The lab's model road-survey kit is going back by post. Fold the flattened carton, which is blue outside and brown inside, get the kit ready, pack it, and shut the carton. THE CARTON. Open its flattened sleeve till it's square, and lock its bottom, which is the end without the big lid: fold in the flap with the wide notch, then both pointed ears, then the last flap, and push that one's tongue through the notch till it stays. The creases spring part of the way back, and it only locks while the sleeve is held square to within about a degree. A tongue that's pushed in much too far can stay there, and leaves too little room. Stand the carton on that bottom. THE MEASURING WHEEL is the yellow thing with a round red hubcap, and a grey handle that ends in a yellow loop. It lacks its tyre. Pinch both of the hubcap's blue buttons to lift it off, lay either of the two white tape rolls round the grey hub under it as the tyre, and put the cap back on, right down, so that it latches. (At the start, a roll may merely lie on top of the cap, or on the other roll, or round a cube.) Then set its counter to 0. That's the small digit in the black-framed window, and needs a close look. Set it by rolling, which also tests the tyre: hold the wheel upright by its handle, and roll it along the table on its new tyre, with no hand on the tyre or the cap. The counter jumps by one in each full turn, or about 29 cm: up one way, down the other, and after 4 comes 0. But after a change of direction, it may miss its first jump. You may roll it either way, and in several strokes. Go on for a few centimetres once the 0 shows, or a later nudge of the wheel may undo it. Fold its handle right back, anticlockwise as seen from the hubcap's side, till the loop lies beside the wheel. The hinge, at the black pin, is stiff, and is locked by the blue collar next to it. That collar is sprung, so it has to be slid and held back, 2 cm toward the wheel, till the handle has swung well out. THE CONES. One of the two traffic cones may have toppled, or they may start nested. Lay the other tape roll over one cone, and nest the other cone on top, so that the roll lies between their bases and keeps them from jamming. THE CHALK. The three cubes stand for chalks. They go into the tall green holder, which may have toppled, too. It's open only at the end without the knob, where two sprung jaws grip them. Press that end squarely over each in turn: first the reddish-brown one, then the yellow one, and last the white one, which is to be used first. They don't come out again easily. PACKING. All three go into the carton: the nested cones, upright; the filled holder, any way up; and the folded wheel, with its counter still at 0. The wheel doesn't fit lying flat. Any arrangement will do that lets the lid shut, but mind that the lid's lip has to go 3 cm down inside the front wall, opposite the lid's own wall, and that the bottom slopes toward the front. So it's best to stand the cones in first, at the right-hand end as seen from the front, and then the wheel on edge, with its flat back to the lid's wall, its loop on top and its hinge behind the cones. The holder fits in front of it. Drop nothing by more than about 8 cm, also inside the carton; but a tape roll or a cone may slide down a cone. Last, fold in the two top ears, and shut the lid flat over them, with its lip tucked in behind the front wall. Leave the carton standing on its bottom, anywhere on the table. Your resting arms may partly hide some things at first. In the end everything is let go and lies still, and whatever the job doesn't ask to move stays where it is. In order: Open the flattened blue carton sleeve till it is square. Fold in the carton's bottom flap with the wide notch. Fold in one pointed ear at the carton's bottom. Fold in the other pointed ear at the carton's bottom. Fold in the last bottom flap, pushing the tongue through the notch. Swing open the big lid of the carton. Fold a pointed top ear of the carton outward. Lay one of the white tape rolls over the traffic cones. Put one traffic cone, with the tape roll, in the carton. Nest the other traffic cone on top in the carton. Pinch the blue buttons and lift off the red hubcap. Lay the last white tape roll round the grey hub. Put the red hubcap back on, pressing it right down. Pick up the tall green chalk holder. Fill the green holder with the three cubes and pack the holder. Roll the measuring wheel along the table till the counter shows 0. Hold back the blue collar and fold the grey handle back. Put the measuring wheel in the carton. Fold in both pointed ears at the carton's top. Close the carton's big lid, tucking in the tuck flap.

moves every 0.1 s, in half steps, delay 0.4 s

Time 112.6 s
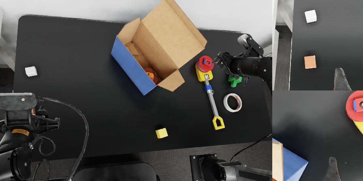C570 R625653323500590544589519459055 L467648269497582557600499506038

R495616481460484489500
R462622451452484498505
R443624428446482503505
R434618410441482507500
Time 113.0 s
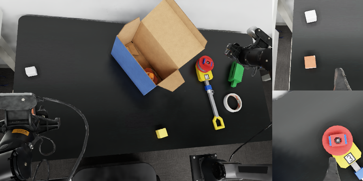C570 R638657332512589544591508459055 L467648269497582557600499506038

R429612401441484510500
R426606403442486514500
R426602406443486516500
R466564474472492513500
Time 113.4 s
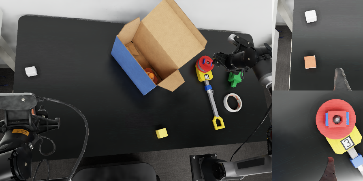C570 R633676325511597520594496467059 L467648269497582557600499506038

R505526537499500508500
R544488585523506502500
R563468606534508498500
R571460609539508497500
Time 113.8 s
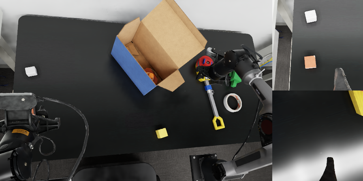C570 R624689315505600497597495474059 L467648269497582557600499506038

R576458608541506493500
R551476572526502494500
R525492537513500497500
R505506509
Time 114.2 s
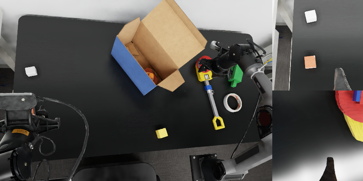C570 R630687327504600508595499470059 L467648269497582557600499506038

R498510501
R498510501
R498510501
R498508501
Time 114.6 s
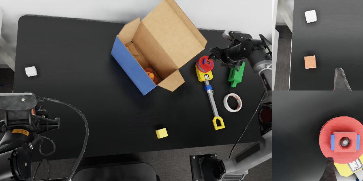C570 R638682338507597522595501467059 L467648269497582557600499506038

R498508501
R497508500
R498508501
R498510501
R497508500
R498508501
R499528506
R500546510500496500500
R500558513
R502560509
R501554504
R501538502497496500500
R500532500
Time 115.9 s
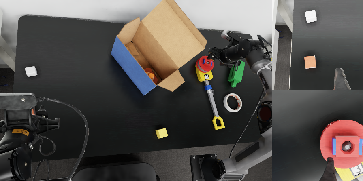C570 R638685339507597523595501468059 L467648269497582557600499506038

R502530499
R502532499
R502532499
R500532497
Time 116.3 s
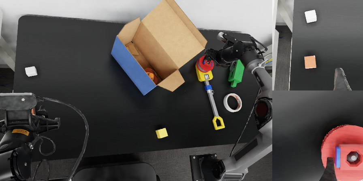C570 R639692341507597523595501469059 L467648269497582557600499506038

R500532497
R500528497
R499522496
R499518493
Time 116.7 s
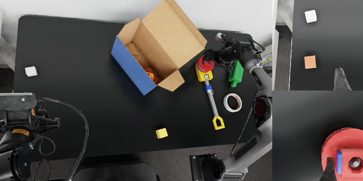C570 R639695342507597523595501469059 L467648269497582557600499506038

R499514493
R499514493
R499514493
R499514493
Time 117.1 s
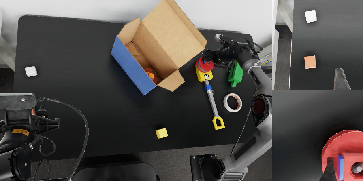C570 R639696342507597523595501469059 L467648269497582557600499506038

R499514493
R499512496
R499508496
R499504498
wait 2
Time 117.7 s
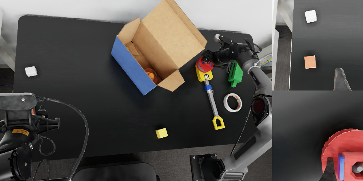C570 R639698342506597523595501470059 L467648269497582557600499506038

hold
R500502500500498500460
R500500500500498500460
R500500500498498501460
R499500498498500501465
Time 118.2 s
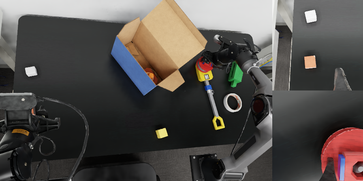C570 R639698341506597522595501470059 L467648269497582557600499506038

R499502498498500501465
R499502498498500501465
R500494500
R500488500
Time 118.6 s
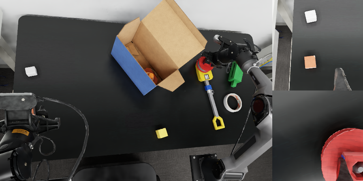C570 R639698341506597522596500471036 L467648269497582557600499506038

R498484501
R498478501
R498472501
R497466503
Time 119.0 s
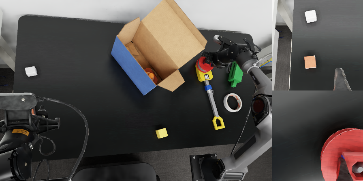C570 R639698341506597522596500472036 L467648269497582557600499506038

R497454503
R497444503
R497448503
R497456505506502501490
